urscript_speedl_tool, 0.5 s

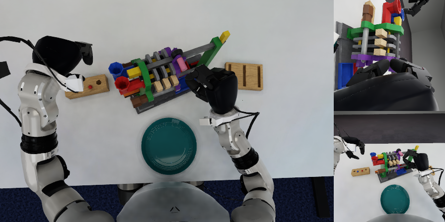R 60 493 187, -76 35 55, -12 -90 41, 0, tips -10 80 120, -10 87 118, -48 41 56. L -202 490 205, 10 99 9, 41 -12 90, 29, tips 9 59 124, 10 96 131, 47 35 55. Camera 692, 1 98 20, 100 -1 0

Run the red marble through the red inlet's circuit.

speedl(in_tool([0.000, 0.005, 0.007, 0.01, 0.00, 0.00]), a=5) # right
rq_move(255) # right
set_thumb([0.000, 0.000, 0.000]) # right
set_index([0.000, 0.000, 0.000]) # right
set_middle([0.000, 0.000, 0.000]) # right
speedl(in_tool([0.053, -0.034, 0.120, -0.05, -0.07, -0.46]), a=5) # left
rq_move(188) # left
set_thumb([-0.001, 0.002, 0.000]) # left
set_index([0.000, 0.000, 0.000]) # left
set_middle([0.000, 0.000, 0.000]) # left
